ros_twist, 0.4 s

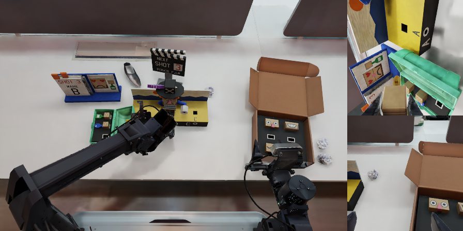R 255 -300 197, 98 3 -21, 3 -100 -2, 71. L 342 101 164, 66 23 -72, -73 -3 -68, 20. Camera -2 -3 876, 46 -1 -89, 0 -100 1

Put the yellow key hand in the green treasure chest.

right_twist: {linear: {x: 0.000, y: 0.000, z: 0.000}, angular: {x: 0.00, y: 0.00, z: 0.00}}
right_gripper: {position: 0.072}
left_twist: {linear: {x: -0.009, y: 0.203, z: -0.011}, angular: {x: 0.00, y: 1.07, z: 0.00}}
left_gripper: {position: 0.014}
